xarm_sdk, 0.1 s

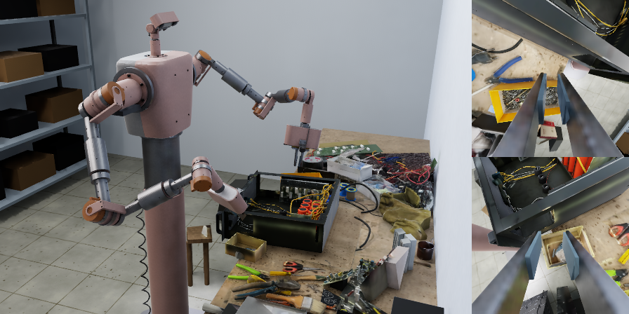R 455 -306 141, 22 56 -80, 90 -44 -6, 25. L 539 205 153, -9 -22 -97, -93 -34 16, 12. Camera 941 -1678 879, -32 88 -34, 94 34 0
right.set_servo_cartesian([455.2, -306.4, 141.4, -175.5, -36.7, 61.1])
right.set_gripper_position(277)
left.set_servo_cartesian([539.2, 205.3, 153.1, 170.6, -9.8, -68.2])
left.set_gripper_position(133)

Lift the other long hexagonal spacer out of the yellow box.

right.set_servo_cartesian([455.1, -306.4, 141.4, -175.5, -36.7, 61.1])
right.set_gripper_position(287)
left.set_servo_cartesian([537.3, 224.9, 144.2, 173.0, -10.4, -79.1])
left.set_gripper_position(126)
